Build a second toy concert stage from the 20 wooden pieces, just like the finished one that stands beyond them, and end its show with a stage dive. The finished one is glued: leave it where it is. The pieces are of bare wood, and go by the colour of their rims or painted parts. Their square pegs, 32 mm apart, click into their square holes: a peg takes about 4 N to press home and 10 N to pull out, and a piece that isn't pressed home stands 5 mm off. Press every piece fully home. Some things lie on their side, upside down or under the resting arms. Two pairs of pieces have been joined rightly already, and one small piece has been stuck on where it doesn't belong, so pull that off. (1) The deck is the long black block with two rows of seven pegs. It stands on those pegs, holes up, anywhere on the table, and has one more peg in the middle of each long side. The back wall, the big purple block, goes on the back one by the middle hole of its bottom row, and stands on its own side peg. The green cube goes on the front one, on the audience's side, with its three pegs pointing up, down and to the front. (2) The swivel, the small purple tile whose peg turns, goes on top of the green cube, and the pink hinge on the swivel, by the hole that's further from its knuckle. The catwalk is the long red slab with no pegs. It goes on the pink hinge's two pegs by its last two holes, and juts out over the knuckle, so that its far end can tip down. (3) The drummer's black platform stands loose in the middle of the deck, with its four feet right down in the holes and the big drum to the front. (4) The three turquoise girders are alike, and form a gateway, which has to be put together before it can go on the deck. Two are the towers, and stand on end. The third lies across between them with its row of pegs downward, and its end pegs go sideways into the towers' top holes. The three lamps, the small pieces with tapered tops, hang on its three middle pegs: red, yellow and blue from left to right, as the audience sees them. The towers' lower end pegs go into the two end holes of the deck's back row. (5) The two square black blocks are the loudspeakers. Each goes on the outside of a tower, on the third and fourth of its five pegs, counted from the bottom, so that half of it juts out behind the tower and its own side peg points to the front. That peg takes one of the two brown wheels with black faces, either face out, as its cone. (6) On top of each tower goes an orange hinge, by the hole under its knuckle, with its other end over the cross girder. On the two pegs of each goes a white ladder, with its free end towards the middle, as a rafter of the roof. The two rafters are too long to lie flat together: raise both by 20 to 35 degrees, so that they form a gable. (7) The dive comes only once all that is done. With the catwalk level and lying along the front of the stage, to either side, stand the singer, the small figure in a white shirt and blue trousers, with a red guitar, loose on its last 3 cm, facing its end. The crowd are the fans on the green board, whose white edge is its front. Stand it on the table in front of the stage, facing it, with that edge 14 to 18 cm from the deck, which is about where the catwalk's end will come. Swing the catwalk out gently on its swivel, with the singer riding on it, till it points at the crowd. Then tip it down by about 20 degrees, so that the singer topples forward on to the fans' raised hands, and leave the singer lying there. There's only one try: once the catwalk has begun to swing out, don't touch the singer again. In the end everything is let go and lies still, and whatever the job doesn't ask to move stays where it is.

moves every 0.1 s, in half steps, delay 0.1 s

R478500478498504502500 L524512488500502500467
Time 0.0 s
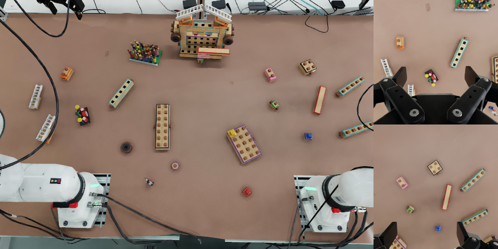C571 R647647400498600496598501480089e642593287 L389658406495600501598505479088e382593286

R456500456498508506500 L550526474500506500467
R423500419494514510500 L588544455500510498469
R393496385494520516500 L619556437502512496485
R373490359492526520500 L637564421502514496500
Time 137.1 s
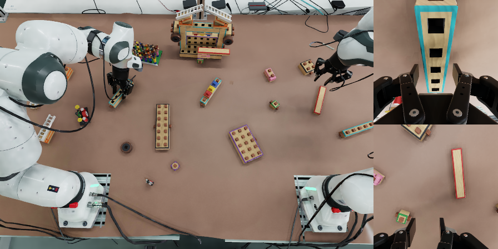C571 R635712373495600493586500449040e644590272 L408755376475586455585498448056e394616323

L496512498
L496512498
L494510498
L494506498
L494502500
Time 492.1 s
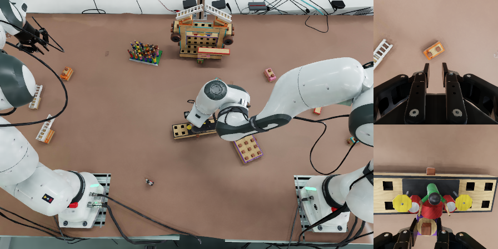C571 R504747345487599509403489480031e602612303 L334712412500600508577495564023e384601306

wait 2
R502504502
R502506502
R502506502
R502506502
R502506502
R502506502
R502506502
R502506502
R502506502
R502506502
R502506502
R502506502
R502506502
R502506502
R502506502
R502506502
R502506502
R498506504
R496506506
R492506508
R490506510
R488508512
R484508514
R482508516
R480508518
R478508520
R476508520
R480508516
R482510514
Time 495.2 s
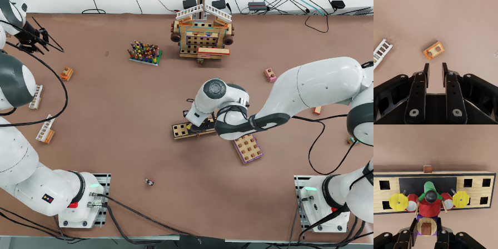C571 R503746346486599510403488481031e602612304 L334712412500600508577495564023e384601306

R486510510
R488510508
R488510508
R488510508
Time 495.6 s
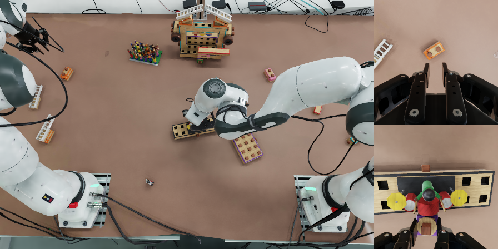C571 R502746347486599510403488481031e601613304 L334712412500600508577495564023e384601306

R488510508
R492510504
R494504500
R498504498
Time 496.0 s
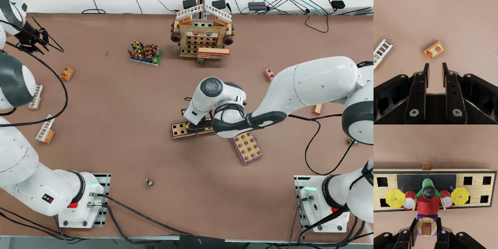C571 R501747348487599510402489481031e600614305 L334712412500600508577495564023e384601306

R498504498
R498504498
R498504498
R498504498
R498504498
R498502498
R498502498
R498504498
R498502498
R498502500496498496490
R500502500492498490490
R500506500488498486490
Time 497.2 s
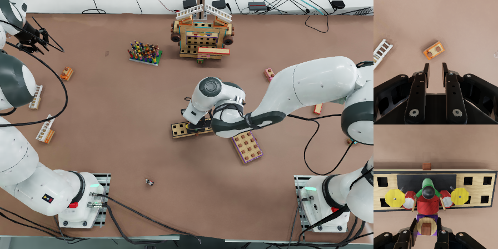C571 R501747348489599509402491481031e600614305 L334712412500600508577495564023e384601306

R500506498484500486490
R504510498484500488490
R506512496488500492490
R508514494490500496490
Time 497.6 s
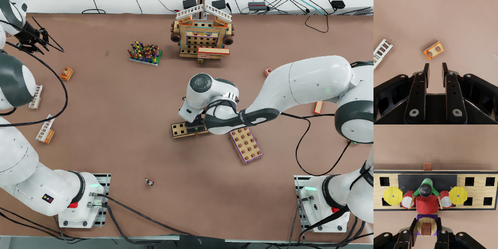C571 R501748348497600506402498481031e598617307 L334712412500600508577495564023e384601306

R512518490492500498490
R516520488492500500490
R518524488492500500490
R518524488492500500490
R518524488492500500490
R512518490492500500490
R508512492492500502490
R504510494492500502490
R502506496492500502490
R502506496492500502490
R502506496494500502490
R502506496494500502490
R502506496494500502490
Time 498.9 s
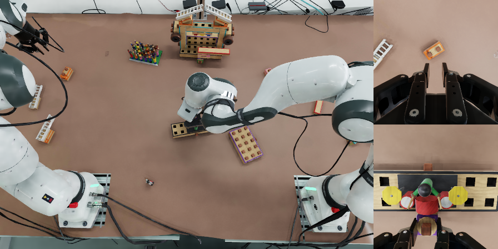C571 R501749348498600505402499481031e597618307 L334712412500600508577495564023e384601306

R502504496494500502490
R502504496494500502490
R502504496494500502490
R502504496494500502490
R502504496494500502490
R502504496494500502490
R502502496494500502490
R502502494494500502490
R502502494494500502490
R502504496500498504490
R504504498504496504490
R508510496504496504490
R512516494
R516520492
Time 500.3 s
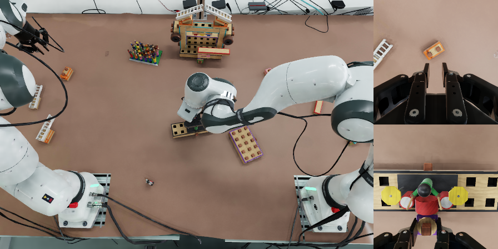C571 R501749348499600505402500480031e597618307 L334712412500600508577495564023e384601306

R520526490502498502490
R520526488504498504490
R522524488506500506490
R522524488502500510490
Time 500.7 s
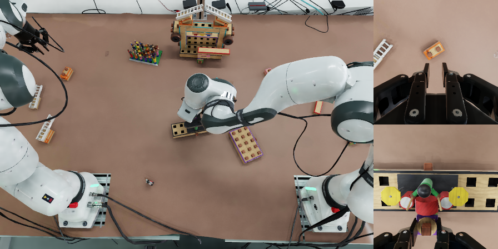C571 R501749348499600506402500479031e597618307 L334712412500600508577495564023e384601306

R522524488496502514490
R522524488490502506490
R522524488484502500490
R522524486488500492490
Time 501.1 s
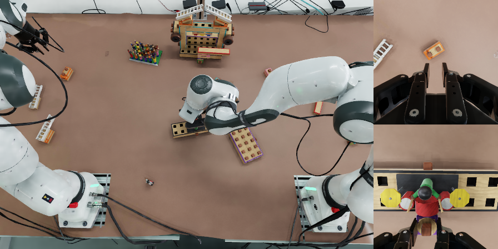C571 R501749349496600507402497479031e597617307 L334712412500600508577495564023e384601306

R522524486492500486490
R522524484498500488490
R522524484506500490490
R522524484508500500490
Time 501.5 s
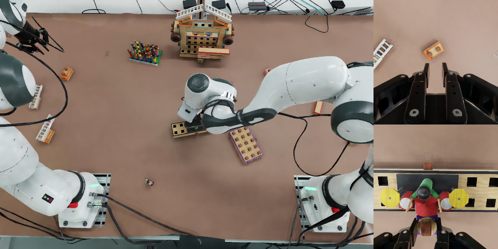C571 R501749349499600507402501479031e597618307 L334712412500600508577495564023e384601306

R522524484508502506490
R524524486500502510490
R524524486492502512490
R522524488490502506490
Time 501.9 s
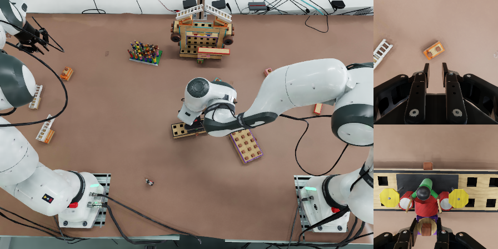C571 R501749349498599510402500478031e596617306 L334712412500600508577495564023e384601306

R522524486490502500490
R516518488490502500490
R510512492490502500490
R506508494492502500490
R504504496492502502490
